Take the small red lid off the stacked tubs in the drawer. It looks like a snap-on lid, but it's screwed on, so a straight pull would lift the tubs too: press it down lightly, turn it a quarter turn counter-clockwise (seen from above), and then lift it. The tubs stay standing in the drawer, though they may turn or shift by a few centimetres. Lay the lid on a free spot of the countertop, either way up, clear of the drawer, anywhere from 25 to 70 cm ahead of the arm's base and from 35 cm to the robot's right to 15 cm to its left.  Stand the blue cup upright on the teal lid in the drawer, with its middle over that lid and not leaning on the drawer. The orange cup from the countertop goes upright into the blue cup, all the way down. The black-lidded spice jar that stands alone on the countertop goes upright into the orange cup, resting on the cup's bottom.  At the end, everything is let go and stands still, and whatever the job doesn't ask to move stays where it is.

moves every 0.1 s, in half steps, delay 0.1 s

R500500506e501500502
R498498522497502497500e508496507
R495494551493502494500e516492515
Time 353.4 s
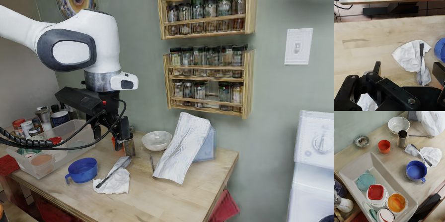C520 R450573385485599506421484559087e365469318

R489492586491504489500e528488527
R481488622489506486500e536484540
R468486651488508484500e545480553
R450486675489510482500e550478565
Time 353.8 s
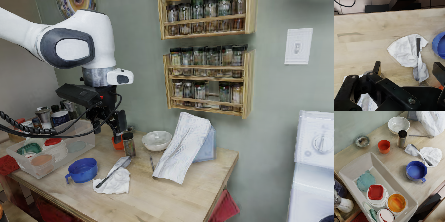C520 R446572399491600502420492560087e368468321

R426488695493510481500e551478575
R398494705495508482500e546480584
R367498709499508483500e538482589
R338502702504506487500e531486593
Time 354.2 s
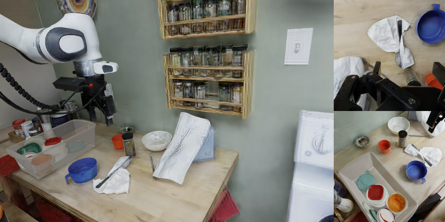C520 R434571423501600500421501562087e372466327

R317506688507506490500e521490590
R301510666508506494500e514494586
R297510642509506497500e508496579
R305510616508506500500e504498572
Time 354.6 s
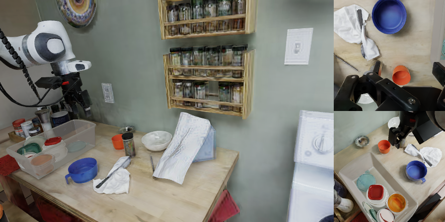C520 R402572451508600504422504562087e375464339

R325510590508506502500e500500563
R359508567507504504500e497502551
R405504547505504504500e499502539
R449502531503504505500e500502527
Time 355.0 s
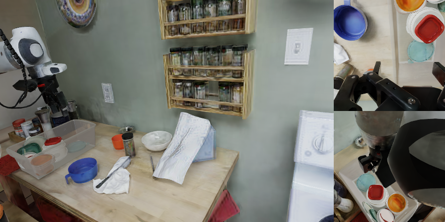C520 R379574460508599507422502562087e374464345

R479498523501506504500
R491496516501506502500
R494496515
R494496513
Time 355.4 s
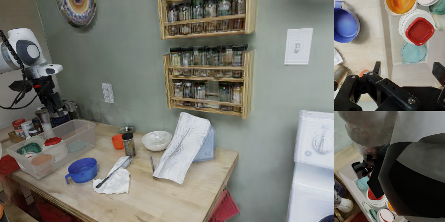C520 R376574462508599508422501563087e374464347

R494496513
R495498511
R495498509
R496500505
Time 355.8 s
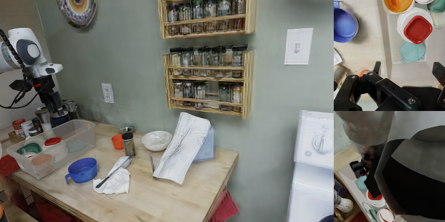C520 R375574464507599508423500564087e374464347

hold
hold
hold
R501500496
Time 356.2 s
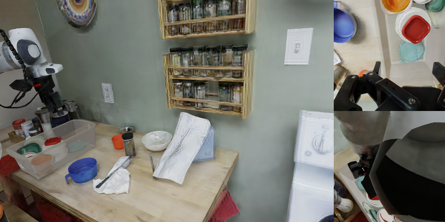C520 R375574464507599508423500564087e374464348

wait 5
R487520496497516503500
R470540497494532505500
R457560498494544507500
R450572500492550506500
R453576505494552507500
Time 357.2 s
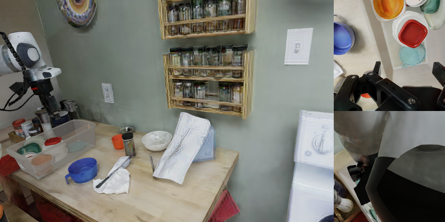C520 R371579463506600505434500575087e374464351

R455578510496552507500
R461578513498554508500
R465578513498552508500
R476558512498538508500
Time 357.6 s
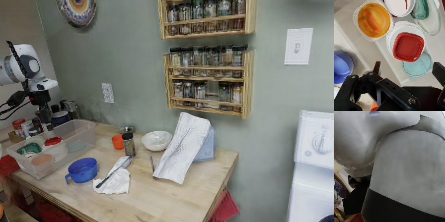C520 R364590462504600501456501590087e375466359

R482552511500526506500
R488546511501518504500
R493542510501512502500
R494540507501510502500
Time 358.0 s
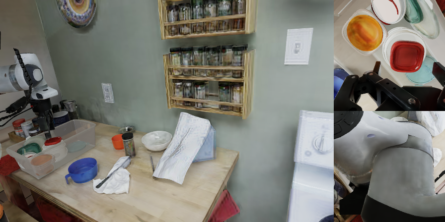C520 R362598463501600500470501595087e376467366

R496536507502508501500
R498530506
R499528504
R501526502501504498500
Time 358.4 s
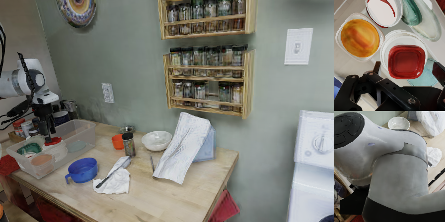C520 R361602463499600499473500596087e376468369

R501526502
R503524503
R503518503
R505512504
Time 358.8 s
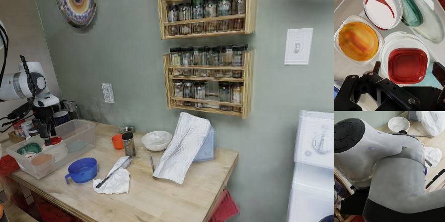C520 R360605463499600498475501597087e377469371

R505508504
R505504504
R507504504
R505504504
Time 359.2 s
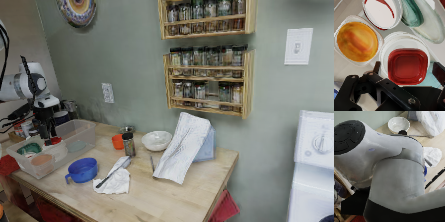C520 R360605464499600499475501597087e377469371

R504504501
R502504501
hold
hold
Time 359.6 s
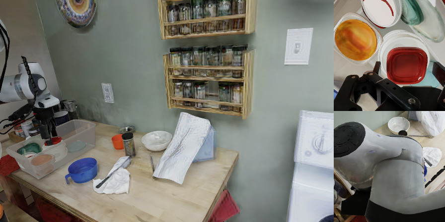C520 R361606464500600500475500597087e377469372

hold
hold
hold
R501500498502502501460
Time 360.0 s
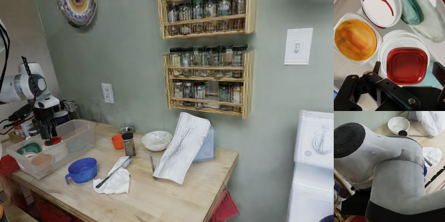C520 R361606464500600500475501597087e377469372

R500500500502502501460
R501500498500500500460
R501500498500500500460
R501506496500500500460
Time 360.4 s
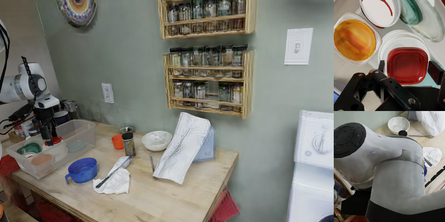C520 R361606464500600500475500597075e377469372

R501512496500500500460
R501512496500468500490
R501512496500436500490
R501512496499396502490
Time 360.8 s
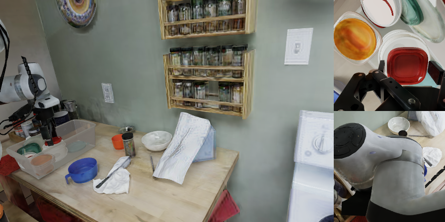C520 R361606464501600500470500595075e377469372

R501512496498372501490
R501512496498354501490
R501512496499346502490
R501512496499340502490
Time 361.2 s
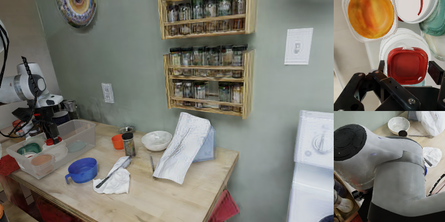C520 R361606465501600500415500553075e377469372

R499512496498338501490
R500512494498350501490
R500512494498362501490
R500512494498406501490
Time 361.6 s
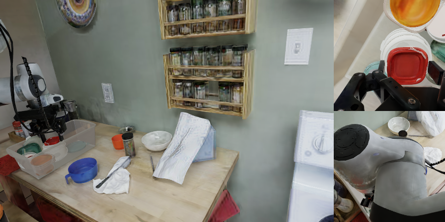C520 R361606465501600500400501490075e377469372

R500512494499444502490
R498472493499472502490
R500434494499484502490
R500396492498490501490
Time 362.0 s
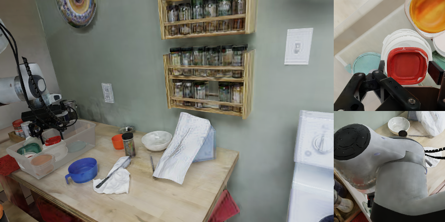C520 R361605465500600501407501462075e377469371

R500364492498492501490
R500384492498494501490
R498418491498494501490
R497458489498494501490
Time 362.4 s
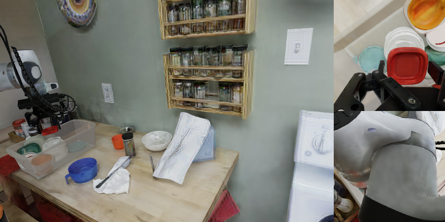C520 R362590466501600502408502461075e375466362

R497482491495494503490
R497492491494494505490
R496492493494496505490
R497492495497496503490
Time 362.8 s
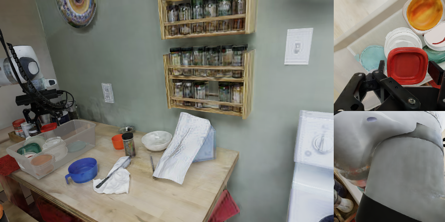C520 R361589465501600501408501460075e374466360

R498490499
R498490501
R499492502
R499494502
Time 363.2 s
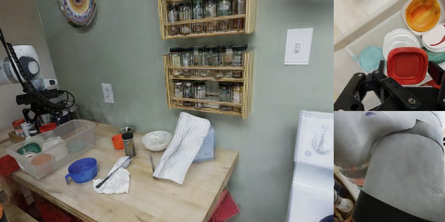C520 R361588464500600500409500459075e374466359

hold
hold
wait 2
R529504494500512500490
R558504488500524500490
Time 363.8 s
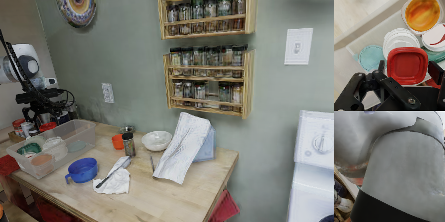C520 R361588464500600500409500459075e374466359

R582506483500534500490
R597506476501542498490
R598508471501544498490
R595508468501544498490
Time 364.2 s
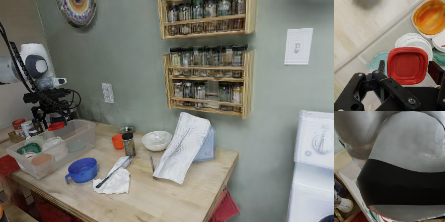C520 R372588464499600499404499471075e375465358

R591508466501544498490
R591506468501544498490
R590506470502546499490
R590508470502546499490
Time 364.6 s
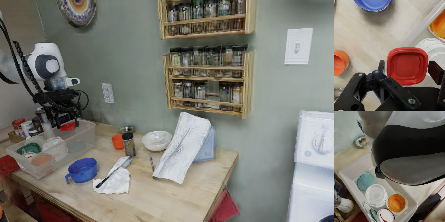C520 R387589460499600499400499491075e377465357

R590512470503546497490
R590514472503546497490
R587524474503544497490
R588534478503544497490
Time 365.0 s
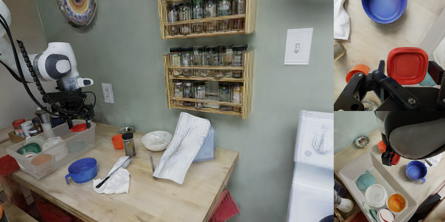C520 R402589456498600498401498514075e379465356

R581552480504544495490
R575568485504544495490
R559590490502540494490
R547606495502536494490
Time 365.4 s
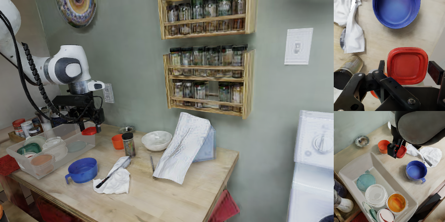C520 R412594453498600499405498532075e381465357

R538610499501532496490
R525614501501522496490
R518608503501514496490
R511600505502508494490
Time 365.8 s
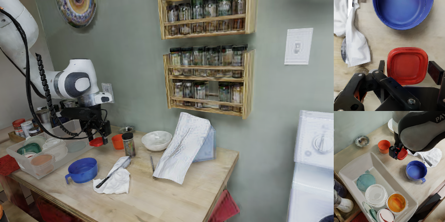C520 R417607451498600499410498544075e387468365

R507586506502506494490
R503562505503504497490
R503552505
R502546507
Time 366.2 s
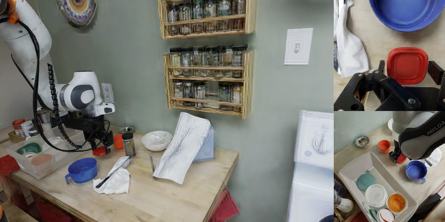C520 R418617451498600499411499546075e392471372

R505542506504502495490
R505542506502502494490
R503540505502502494490
R500540506
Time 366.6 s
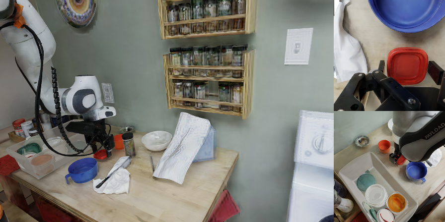C520 R418621451498600499411499545075e394472375

R500538508
R500538508
R500532508
R502526509
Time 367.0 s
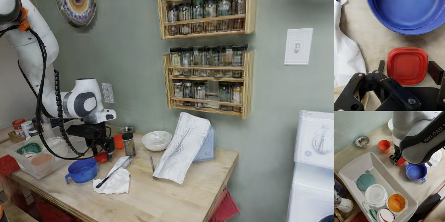C520 R418624451498600499411499545075e395473377

R501520511
R501516511
R501516511
R501516511
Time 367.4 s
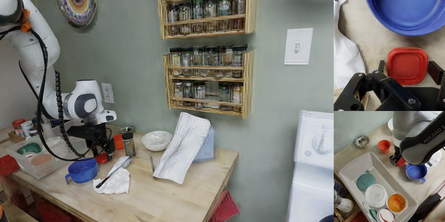C520 R418625451498600499411499546075e395474378

R500514508
R498512506
R501506504
hold
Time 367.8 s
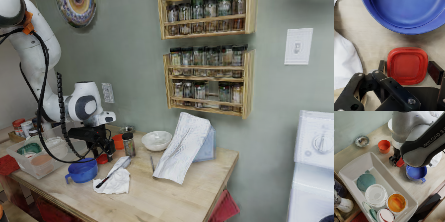C520 R418627452500600500411500546075e396475379

hold
hold
R501500502500502500514
R501500502500502500512
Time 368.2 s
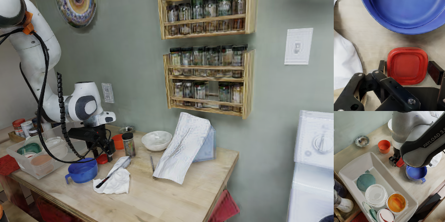C520 R418627452500600500411500546075e396475379

R501498502502502501512
R502498501502500501508
R501456498
R501412496500500500500
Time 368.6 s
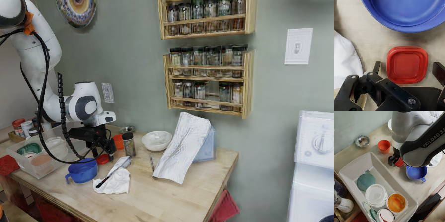C520 R418627453500600500412500547087e395474379

R498374479499512502500
R494346458498522501500
R489364426498526501500
R482394399498528501500
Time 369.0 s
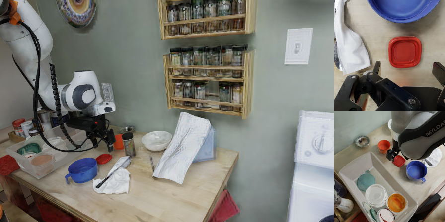C520 R420614454501600501415500553087e391470371

R477430381497528503500
R474462369497528503500
R477480374497526503500
R478490383498522501500
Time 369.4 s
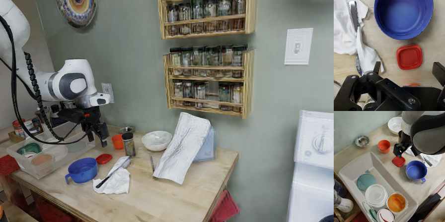C520 R419604442501600501423500563087e383465357

R483492397499520502500
R485492425499514502500
R488492436501512502500
R489492445501510502500
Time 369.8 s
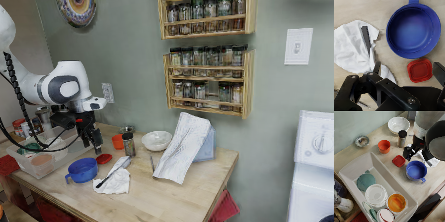C520 R418604431501600500428501570087e379464349

R489494447501508502500
R489494451502506501500
R489494453502506501500
R490494455502506501500
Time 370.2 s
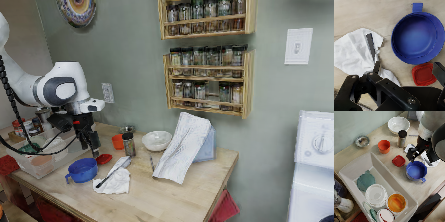C520 R417604426500600499430501572087e377464345

R492494458502506501500
R492496458502506501500
R494496465
R492496471
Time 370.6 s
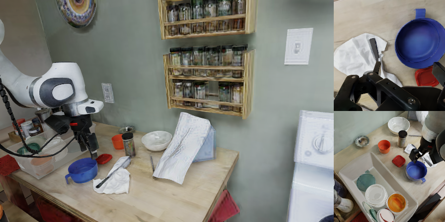C520 R417604424500600499431501573087e375464343

R494494477
R494494479
R494496479
R494496479
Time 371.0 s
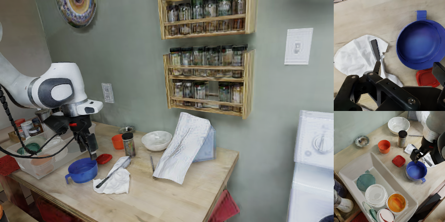C520 R417604423500600499432501573087e375464342

R495496482
R496496486
R498496493
hold
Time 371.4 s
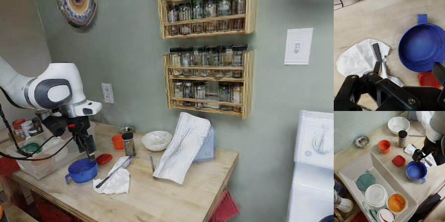C520 R416603420500600500434500575087e373464340

hold
hold
hold
hold
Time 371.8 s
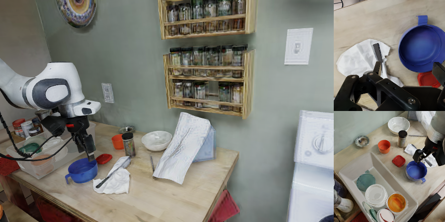C520 R416603420500600501433500574087e372464339

hold
hold
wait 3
R499526496499494502460
R499542489499488502460
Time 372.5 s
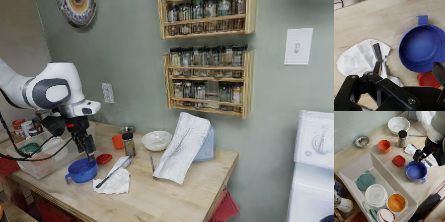C520 R416603420500600500432500574086e372464339

R500554485500486500460
R501556482500486500460
R504552487500490500465
R505542491501494498473
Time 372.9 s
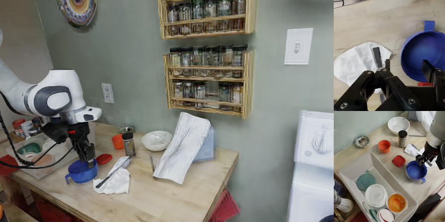C520 R415609418499600499428500569052e375464344

R507534496502496499483
R507528498503498497492
R507526498
R507524496
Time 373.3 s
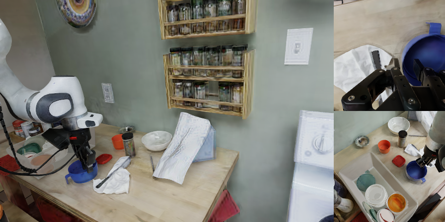C520 R415614418498600500427499568030e378464348

R507524496
R507520496
R507514496
R505508497
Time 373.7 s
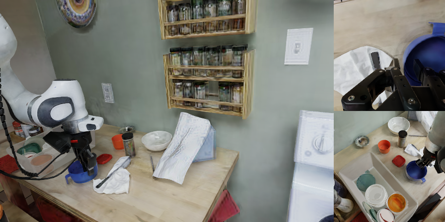C520 R415617418498600500427499568030e380464351

R505504497
R506502500
R505502497
R503502497
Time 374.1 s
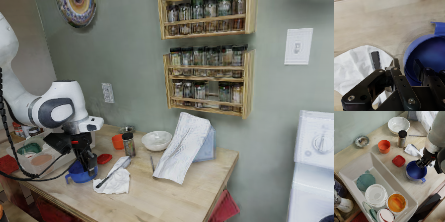C520 R416617418499600500426499567030e381464352

hold
hold
hold
hold
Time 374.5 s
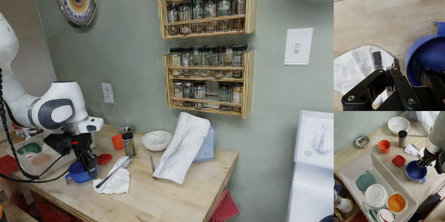C520 R416618417500600500426500568030e381464352

hold
R498500501500500500469
R498500501500500500469
R498500501500500500472
